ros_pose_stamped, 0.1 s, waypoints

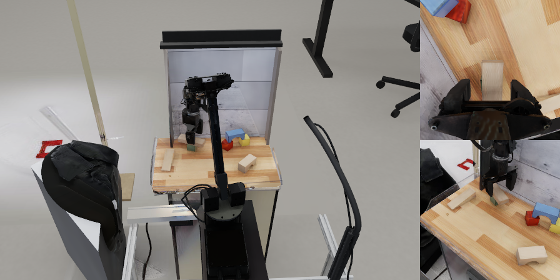R 362 60 60, 1 -1 -100, -91 41 -2, 56. Camera -581 70 808, 77 -5 -63, -6 -100 0
pose: {position: {x: 0.3623, y: 0.0601, z: 0.0601}, orientation: {x: -0.542, y: 0.841, z: -0.009, w: 0.002}}
gripper: {position: 0.0560}

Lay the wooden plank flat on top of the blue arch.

pose: {position: {x: 0.3606, y: 0.0582, z: 0.0478}, orientation: {x: -0.538, y: 0.843, z: -0.006, w: -0.005}}
gripper: {position: 0.0479}
